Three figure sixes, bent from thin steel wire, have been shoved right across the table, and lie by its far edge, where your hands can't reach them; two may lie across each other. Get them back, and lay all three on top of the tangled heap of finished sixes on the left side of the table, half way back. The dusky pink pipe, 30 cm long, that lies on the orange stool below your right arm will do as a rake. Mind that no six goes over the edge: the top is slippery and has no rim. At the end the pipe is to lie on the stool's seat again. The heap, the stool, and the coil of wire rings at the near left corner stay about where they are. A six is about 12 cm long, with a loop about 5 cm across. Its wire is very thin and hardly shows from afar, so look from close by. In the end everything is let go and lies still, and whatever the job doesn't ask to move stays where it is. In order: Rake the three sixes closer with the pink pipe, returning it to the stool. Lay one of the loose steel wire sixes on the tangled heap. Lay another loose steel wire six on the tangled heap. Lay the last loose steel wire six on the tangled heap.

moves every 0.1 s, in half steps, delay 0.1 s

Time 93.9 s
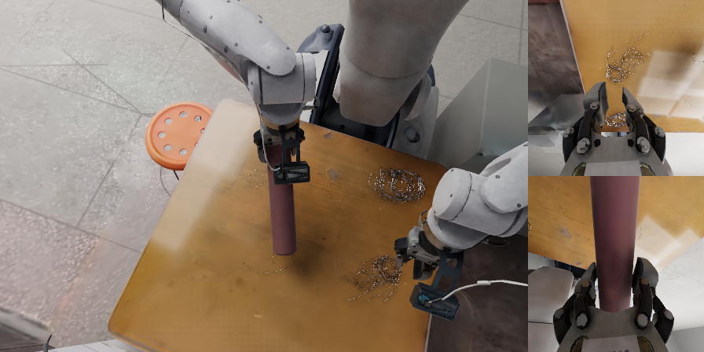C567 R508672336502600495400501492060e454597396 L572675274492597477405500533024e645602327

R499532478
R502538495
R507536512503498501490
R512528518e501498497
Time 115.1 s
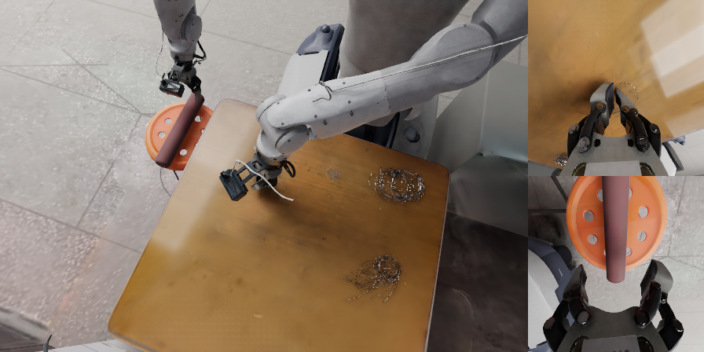C567 R432738424487592463406501535097e447601444 L497703331479597487449500586001e581611352

L504502498
L504502498
L504502498
L504502498
L504502498
L504490498
L504478498
L503458494
L502444492
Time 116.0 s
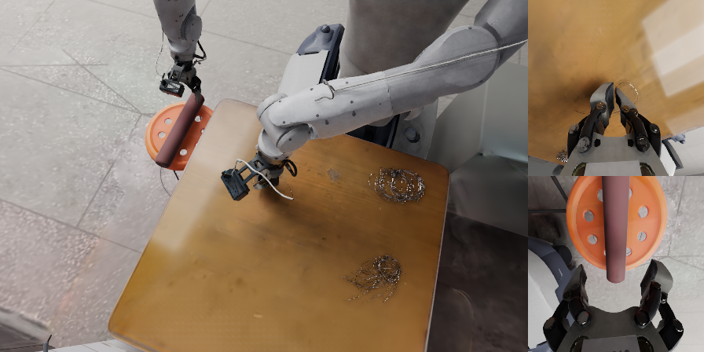C567 R432738424487592463406501535097e447601444 L498701331480597487449501586001e583611350

L503450489
L502460492
L500478496
L496488497
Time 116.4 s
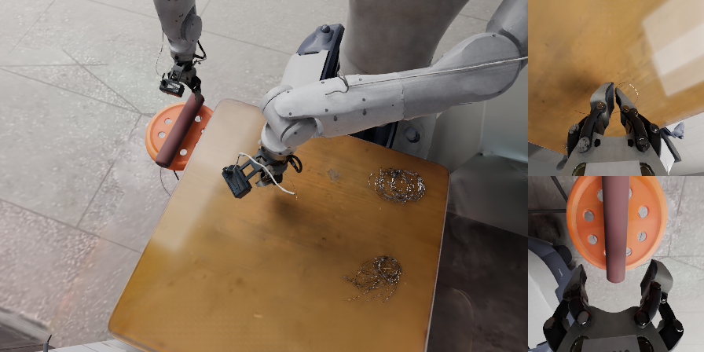C567 R432738424487592463406501535097e447601444 L500693329480597487449501586001e587609344

L496494502
L496496502
L497496499
L497496499
L497496499
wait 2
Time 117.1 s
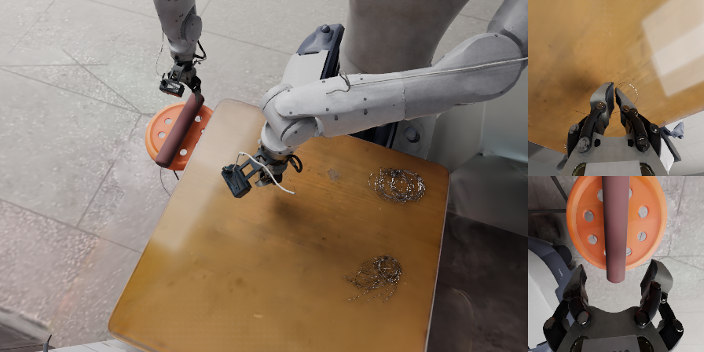C567 R432738424487592463406501535097e447601444 L499692329480597487449501586001e587609344

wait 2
L510500490500496500500
L519498481500492500500
L540498460502486499500
L551496448501482502500
L569494429500476500500
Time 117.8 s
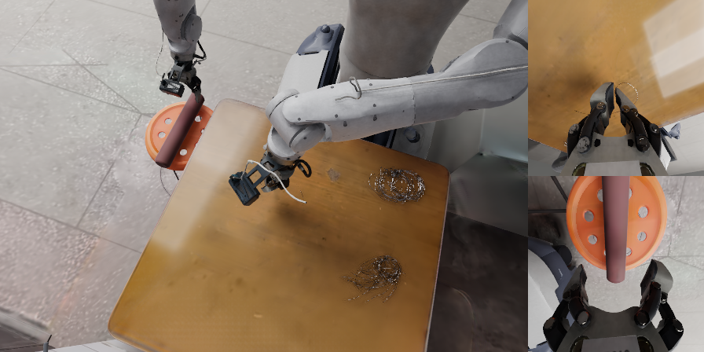C567 R432738424487592463406501535097e447601444 L506692322481597485441501581001e593609340

L577494423500474500500
L579494419500472500500
L581494418501472502500
L582494420501472502500
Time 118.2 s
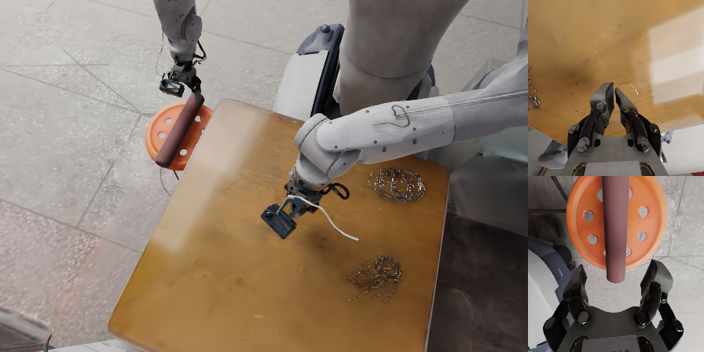C567 R432738424487592463406501535097e447601444 L522691306484597482426500567001e606609333

L583494417500472500500
L581496418500472500500e554508491
L582496420498470501500e550510496
L583498422501468502500
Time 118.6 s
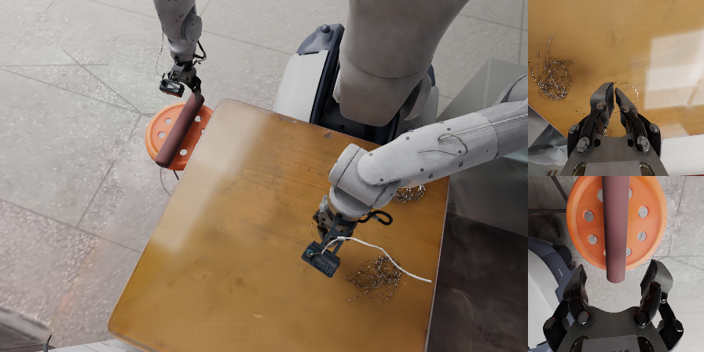C567 R432738424487592463406501535097e447601444 L537689290488597479415501553001e616609330

L584496419500470500500
L581494418500472500500
L581494418500472500500
L564502434500478500500
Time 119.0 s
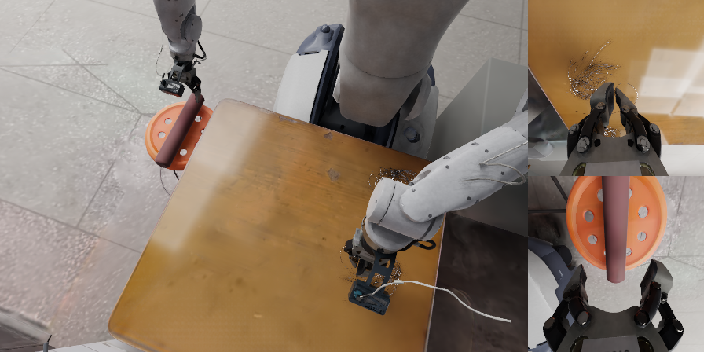C567 R432738424487592463406501535097e447601444 L555688273492597478405500532001e623609329

L550514448500484500500
L528530471500490500500
L518542486
L505544502
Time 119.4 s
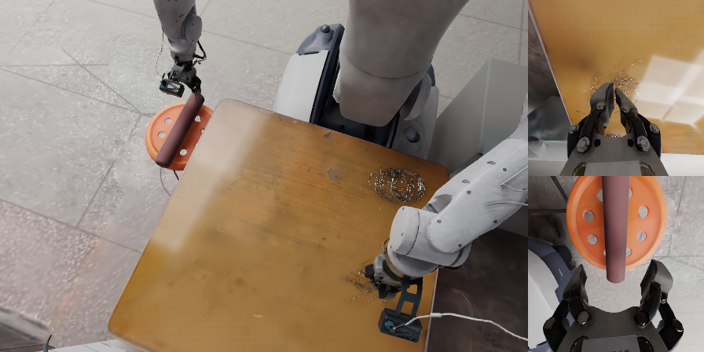C567 R432738424487592463406501535097e447601444 L562693265494597477403500525001e623609329

L504538503
L501522502
L502510504
hold
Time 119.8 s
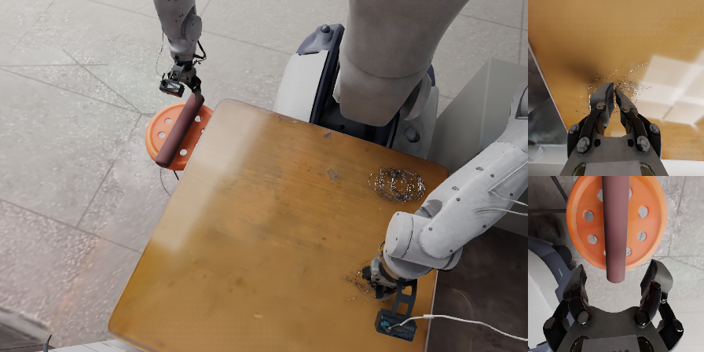C567 R432738424487592463406501535097e447601444 L562697266494597477403500524001e621610330

hold
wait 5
L500500500500500500524
L500500500500500500524
L500500500500500500517
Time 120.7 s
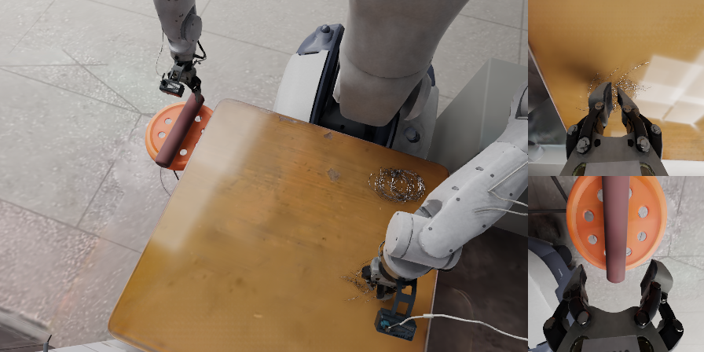C567 R432738424487592463406501535097e447601444 L562698266494597477403500524021e621611330

hold
hold
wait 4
L500484500
L500468500
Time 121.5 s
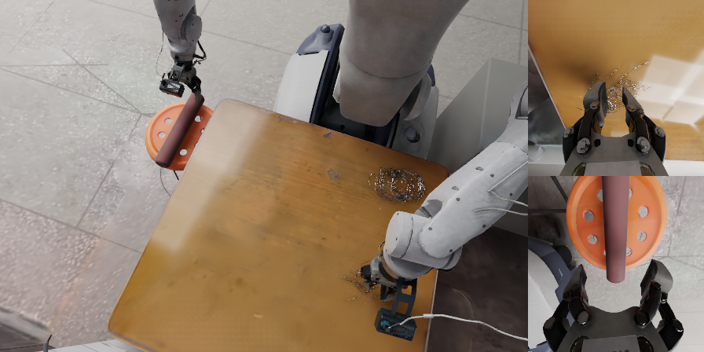C567 R432738424487592463406501535097e447601444 L562697266494597477403500524024e622610329

L501444497
L502428499496502500500
L515420508490506503500
L528418519488510504500
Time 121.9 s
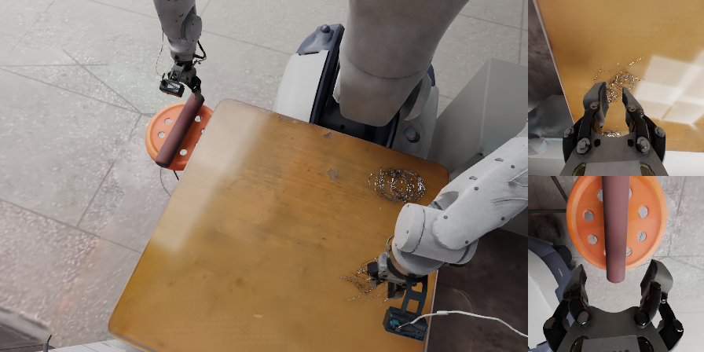C567 R432738424487592463406501535097e447601444 L564684267493597475403500525024e631606328

L544422526486512503500
L547424534484514504500
L538446529488510504500e578494519
L526462523490508503500e551502518
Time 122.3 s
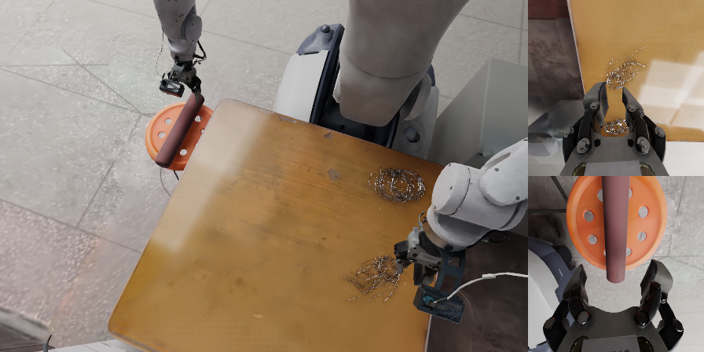C567 R432738424487592463406501535097e447601444 L573670271489593466405501532024e648603328

L510484515
L503494505
hold
hold
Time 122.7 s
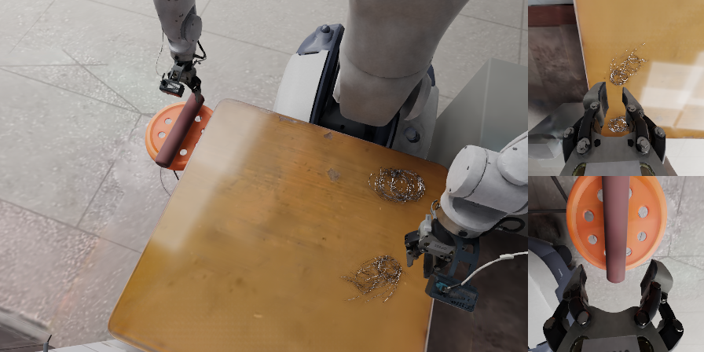C567 R432738424487592463406501535097e447601444 L574668273487593464406500534024e652603330

hold
hold
hold
hold
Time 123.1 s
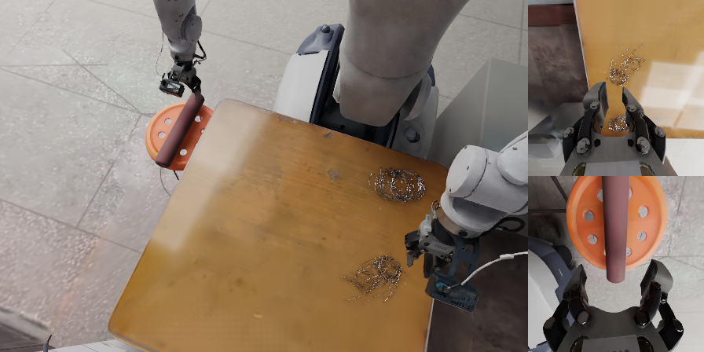C567 R432738424487592463406501535097e447601444 L574668273488593464406500534024e652603330

hold
hold
hold
hold
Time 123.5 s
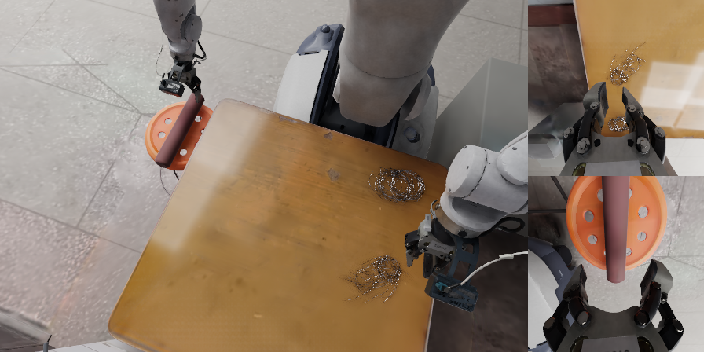C567 R432738424487592463406501535097e447601444 L574668273488593464406500534024e652603330

hold
hold
hold
hold
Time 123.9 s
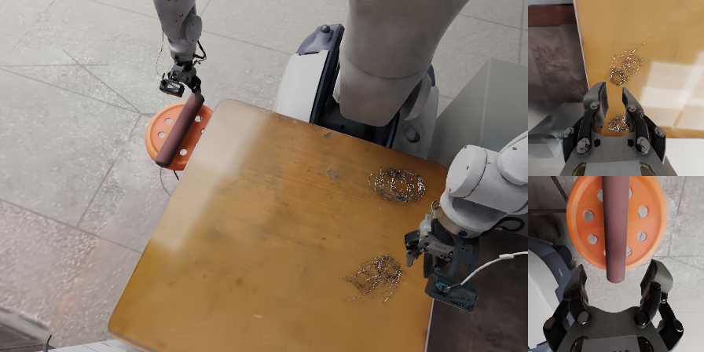C567 R432738424487592463406501535097e447601444 L574668273488593464406500534024e652603330

done
